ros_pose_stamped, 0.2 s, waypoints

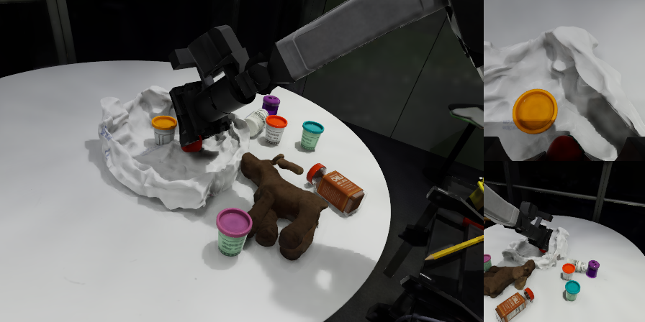R 577 99 31, 75 -10 -66, -13 -99 0, 40. Camera 201 482 360, 45 -69 -56, -78 -61 14
pose: {position: {x: 0.5768, y: 0.0988, z: 0.0312}, orientation: {x: 0.908, y: -0.058, z: 0.414, w: 0.026}}
gripper: {position: 0.0400}

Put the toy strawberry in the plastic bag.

pose: {position: {x: 0.5775, y: 0.1010, z: 0.0311}, orientation: {x: 0.908, y: -0.055, z: 0.415, w: 0.025}}
gripper: {position: 0.0000}
